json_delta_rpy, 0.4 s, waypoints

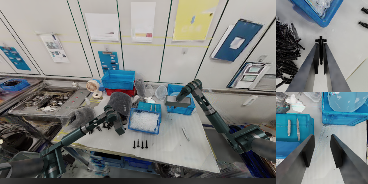R 604 -267 198, 42 -7 -90, -16 -99 0, 29. L 497 126 57, 10 -19 -98, -93 -37 -3, 7. Base. Camera 105 -2 755, 77 1 -63, 0 -100 -1

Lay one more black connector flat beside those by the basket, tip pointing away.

{"right": {"rotation": {"roll": 0.0, "pitch": -0.1, "yaw": 0.0}, "grip": 0.37}, "left": {"position": {"x": -35.9, "y": -8.6, "z": 2.7}, "rotation": {"roll": 4.3, "pitch": 2.0, "yaw": -35.7}, "grip": 0.00}}
